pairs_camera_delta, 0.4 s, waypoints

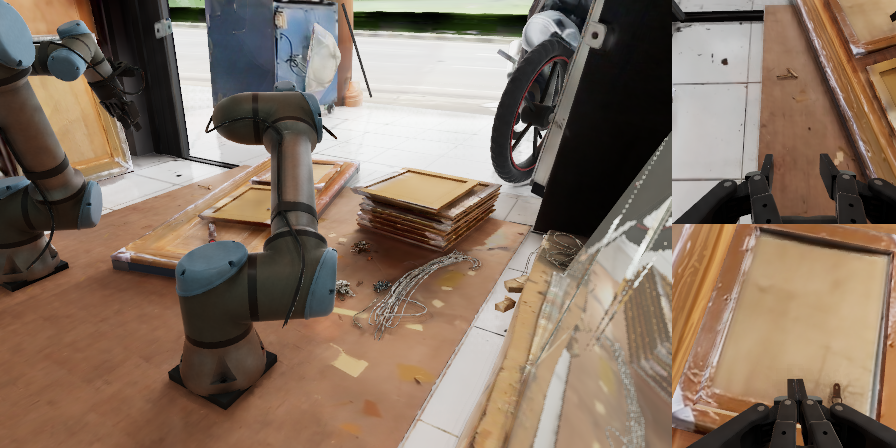R -160 -207 1645, 2 72 69, 100 2 -4, 3. L -641 -306 1411, 22 68 70, 85 21 -48, 49. Camera 575, 0 -91 -41

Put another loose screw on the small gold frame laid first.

R: position x=+0 y=+13 z=+6 rotation rx=-0.1 ry=+0.0 rz=+0.0 grip=-3 | L: position x=+0 y=+0 z=+0 rotation rx=+0.1 ry=+0.0 rz=+0.1 grip=+1
